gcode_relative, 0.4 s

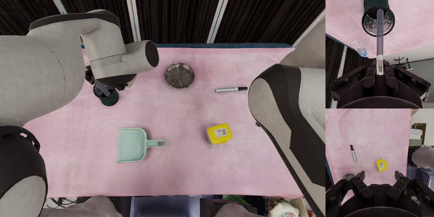R 336 -248 305, 0 2 -100, -100 0 0, 85. L 498 309 198, 17 78 -60, -95 29 10, 19. Camera 112 4 850, 36 3 -93, 5 -100 -1

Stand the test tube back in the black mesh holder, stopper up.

T2 G91 G1 X-0.8 Y-4.1 Z-20.6 A-0.1 B0.3 C0.2 S0.3
